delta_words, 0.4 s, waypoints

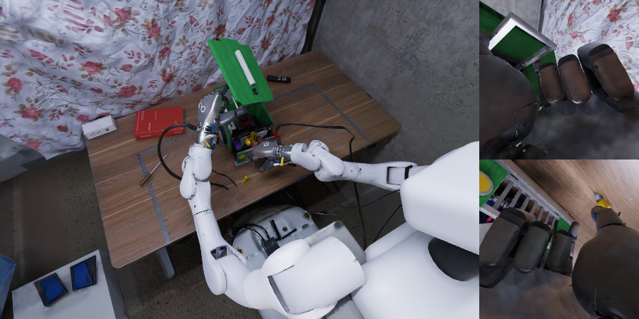R 69 877 484, -9 100 -2, 53 3 -85, 25, tips -62 -144 231, -61 -178 229, -25 -142 141, -5 -144 132, 11 -151 128. L 2 590 596, 74 30 60, -44 -45 78, 63, tips -78 128 218, -82 207 221, -35 149 126, -22 154 116, -3 163 109. Camera 963, 0 86 51, 100 0 0

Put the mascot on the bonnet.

R left 40 down 40 near 24 cw 3 tipright 4 open 3t500500500i500500500l500500500 L right 0 tipaway 0 close 43t500500500i500500500
